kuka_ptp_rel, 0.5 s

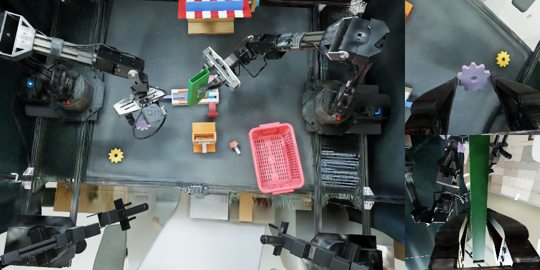R joints -23 14 30 -73 -71 -136, -15 11 218, -67 74 -4, -74 -67 1, 17. L joints -2 -7 35 -32 66 62, -110 191 123, -49 2 -87, -54 78 32, 52. Camera -311 -21 1048, 18 1 -98, 6 -100 0

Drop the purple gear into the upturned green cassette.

R: PTP_REL {A1 0.02, A2 -0.12, A3 0.15, A4 0.02, A5 0.01, A6 -0.03}
R: GRIP(1.8)
L: PTP_REL {A1 20.08, A2 -7.70, A3 -0.68, A4 -26.60, A5 12.14, A6 14.56}
L: GRIP(39.3)
